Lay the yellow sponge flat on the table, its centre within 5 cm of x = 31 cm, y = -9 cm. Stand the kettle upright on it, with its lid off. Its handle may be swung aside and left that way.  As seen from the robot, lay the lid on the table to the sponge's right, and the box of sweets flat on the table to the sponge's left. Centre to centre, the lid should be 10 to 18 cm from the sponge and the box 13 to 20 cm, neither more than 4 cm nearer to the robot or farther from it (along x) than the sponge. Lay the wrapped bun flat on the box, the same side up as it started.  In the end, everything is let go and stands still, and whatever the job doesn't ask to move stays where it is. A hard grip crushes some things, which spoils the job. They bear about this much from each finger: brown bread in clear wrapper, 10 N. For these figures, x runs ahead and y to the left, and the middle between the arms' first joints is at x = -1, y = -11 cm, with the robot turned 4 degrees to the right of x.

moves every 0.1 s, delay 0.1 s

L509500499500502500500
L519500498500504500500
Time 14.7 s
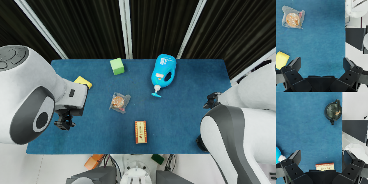C567 R564635281500600500494500400085e555550163 L441636288498600497492497400085e430550172

L533500497500509500500
L545500496500513499500
L547500496500514499500
L549500496500515499500
L549501497500516498500
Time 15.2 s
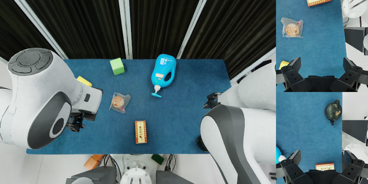C567 R564635281500600500494500400085e555550163 L452636286497600498480498402085e428550172

L551501497500517498500
L552502498499518498500
L552503499498519498500
L553504500498519499500
L554506500497519499500
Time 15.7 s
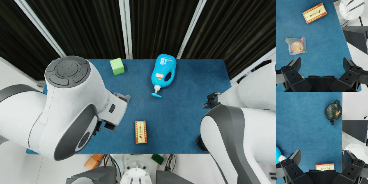C567 R564635281500600500494500400085e555550163 L470635283497600501460500408085e426550174

L555507500497518499500
L554508500497518499500
L552513500497518498500
L551518500497518498500
L541519501497515499500
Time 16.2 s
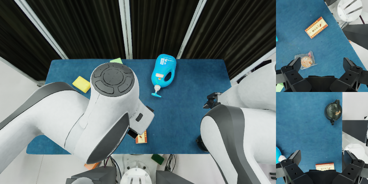C567 R564635281500600500494500400085e555550163 L490636281498600502439500421085e427546182

L537527500496515499500
L534534500496516499500
L528531501497514499500
L523538500497514499500
L518544500497516499500
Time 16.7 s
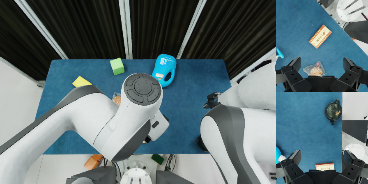C567 R564635281500600500494500400085e555550163 L500644281498600502427500431085e430544190

L513545499497516499500
L508551498498516499500
L505553498498517499500
L503555498498518500500
L501557498498519500500
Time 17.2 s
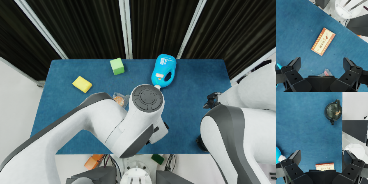C567 R564635281500600500494500400085e555550163 L504659281500600501416500446085e435542200

L501557499499519501500
L500558500499519501500
L500558499499519501500
L501558499499519501500
L501557499499519501500
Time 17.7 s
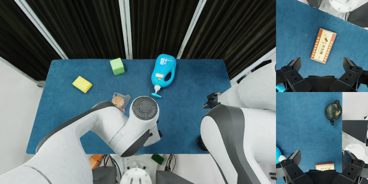C567 R564635281500600500494500400085e555550163 L504678281500600501406501466085e442542212

L500543500499514501500
L499539500499513500500
L498535502499512500500
L497533503499512500500
L496531503499511500500
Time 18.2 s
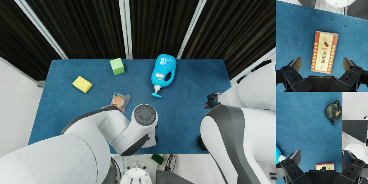C567 R564635281500600500494500400085e555550163 L505693280500600501402501483085e449545226

L497528503499509500500
L497523503499507501500
L498520504499506501500
L498517504500505500500
L500517505500504500500
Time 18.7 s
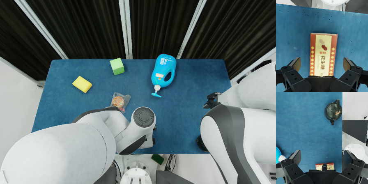C567 R564635281500600500494500400085e555550163 L504699280500600500401500489085e452547232

L499517504500504500500
L499518503499504500500
L500517503499503500500
L501514503
L501511503
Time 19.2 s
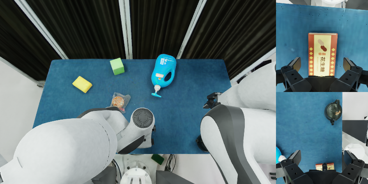C567 R564635281500600500494500400085e555550163 L504702280501600500400501492085e453548235

L501509504
L500508503
L500507503
L500506501
L501504500
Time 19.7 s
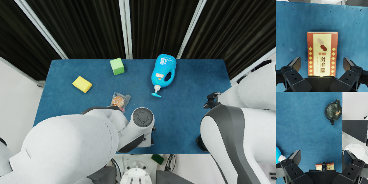C567 R564635281500600500494500400085e555550163 L504704281500600500400500493085e454549237

hold
hold
L500498500
L500498500
L499498500
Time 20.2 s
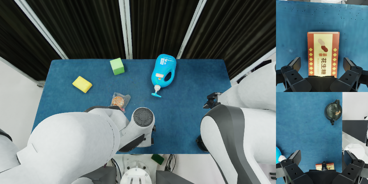C567 R564635281500600500494500400085e555550163 L504705281500600500400500494085e455550238

L499498500
L499498500
L499498500
L499498500
L499498500
L499498500
L499498500
L499498500
L499498500
L499498500
L499498499
L499499499
L499499498
L498500498
L498500498
L498500498500500501470
L497500499500500501470
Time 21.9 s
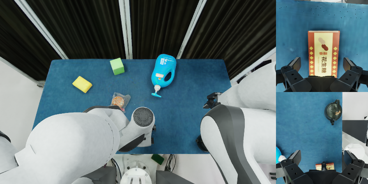C567 R564635281500600500494500400085e555550163 L504704281501600500400501494085e455550238

L498498500500500501471
L498496500500500501486
L499496500
L499497500
L500498500500501500460
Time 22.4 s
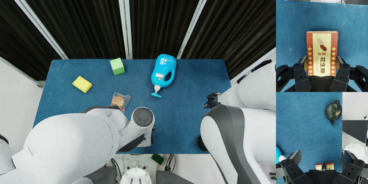C567 R564635281500600500494500400085e555550163 L504704281500600500400500494055e454550237

L500498500500501500460
L500499499500500500460
L500499499500500500460
L500499499500500500460
L501500500500500500460
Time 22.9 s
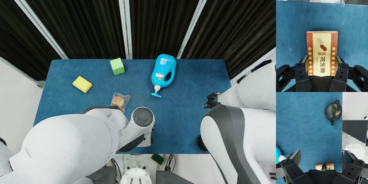C567 R564635281500600500494500400085e555550163 L503703281500600500400500494051e454549236

L501500500
L500490500
L499480500
L485471501
L471465502
L456471502
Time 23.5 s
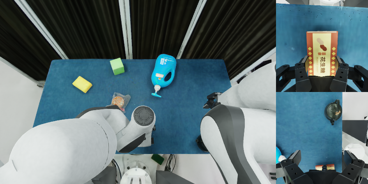C567 R564635281500600500494500400085e555550163 L503699281499600500400499495051e452547232

L448478501
L446486500
L459493500
L460496501
L460498502
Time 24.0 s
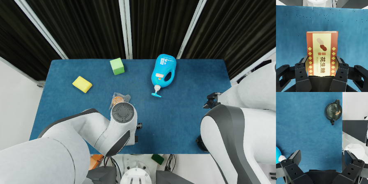C567 R564635281500600500494500400085e555550163 L486692282499600501400499496051e443543220

L455499503
L463499503
L461500503
L459501504
L455502504
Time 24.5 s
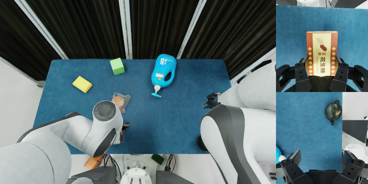C567 R564635281500600500494500400085e555550163 L471692282498600499400498496051e439542216

L463502505
L464507505
L467510506
L468513506
L470513506
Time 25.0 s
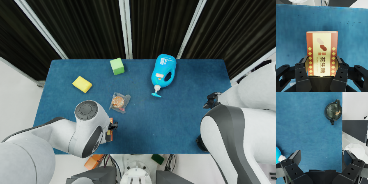C567 R564635281500600500494500400085e555550163 L458694282500600499400500495051e436542216

L477517506
L484520507
L490522507
L492522507
L493519507
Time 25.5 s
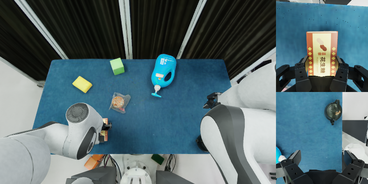C567 R564635281500600500494500400085e555550163 L452697282500600500400500494051e436542219

L493518507
L494517509
L494517509
L494517510
L494515510
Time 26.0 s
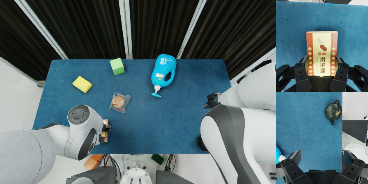C567 R564635281500600500494500400085e555550163 L451700282500600500400500495051e437543224

L495512510
L495510511
L495508511
L495508511
L495508511
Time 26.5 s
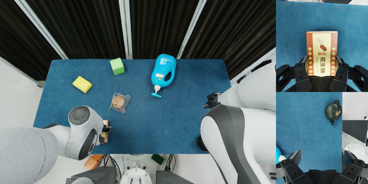C567 R564635281500600500494500400085e555550163 L451702282500600500400500495051e438544227

L495508509
L497508505
L499506502
L501503500
hold
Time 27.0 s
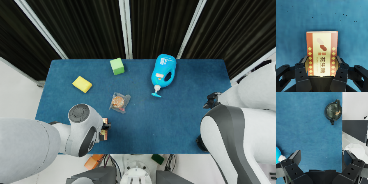C567 R564635281500600500494500400085e555550163 L450704284500600500400500494051e438545231

L501498499
L501498499
L501498499500500500534
L501497499500500500534
L501497499500500500534
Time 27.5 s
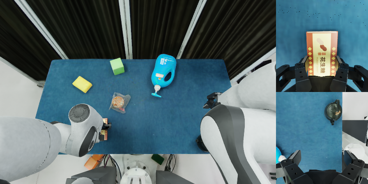C567 R564635281500600500494500400085e555550163 L450704284500600500400500494058e438545232

L501497499500500500527
L501488499500500500515
L501478499
L497465505500497500500
L493452510500494500500
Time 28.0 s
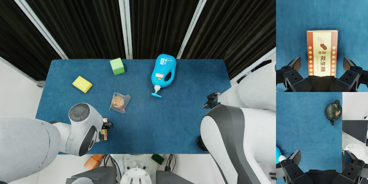C567 R564635281500600500494500400085e555550163 L450703285500600500400500494085e438545230

L486452521501489500500
L480457528501485500500
L480468527501484500500
L479480529500483500500
L480488531499483500500
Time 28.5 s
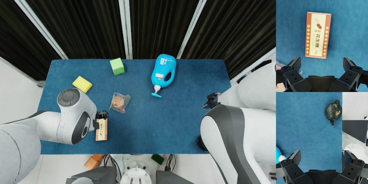C567 R564635281500600500494500400085e555550163 L444690296500600502401500483085e434542220

L479493534498482500500
L486498525497486500500
L486501528497486500500
L486503530497484500500
L483502536497482500500
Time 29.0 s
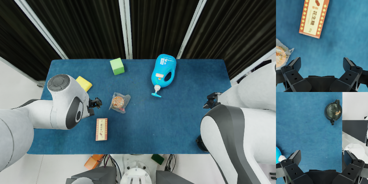C567 R564635281500600500494500400085e555550163 L436687308500600502406501467085e433543225

L488501528497486500500
L488501530498486499500
L487501532498484499500
L485499536498482499500
L491499528498485498500
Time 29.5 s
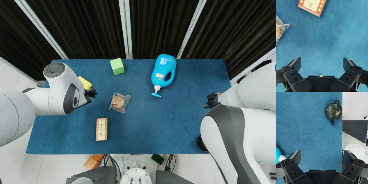C567 R564635281500600500494500400085e555550163 L428688320499600502412500453085e433546235

L491499531498485498500
L491499533498484498500
L489499538498482497500
L495498531498485497500
L494501533498484497500
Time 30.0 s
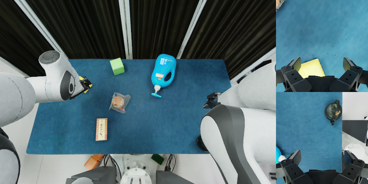C567 R564635281500600500494500400085e555550163 L420688332498600502420499440085e432549244

L493503535499483497500
L492504537499482497500
L496503531499485497500
L499507527499486497500
L503509523499487497500
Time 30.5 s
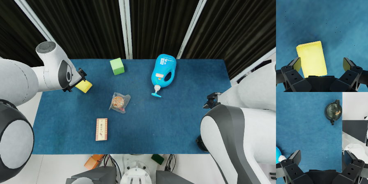C567 R564635281500600500494500400085e555550163 L413691344497600501431499428085e430555253

L505510520499487496500
L506509517499488496500
L507505514499490496500
L510504510499491497500
L512502507499492497500
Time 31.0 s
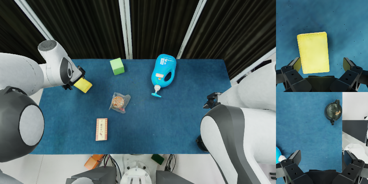C567 R564635281500600500494500400085e555550163 L410696350497600501438499422085e430560260

L514502505500493497500
L514502504500493496500
L515503505500493496500
L514502506501493497500
L514500506501494497500
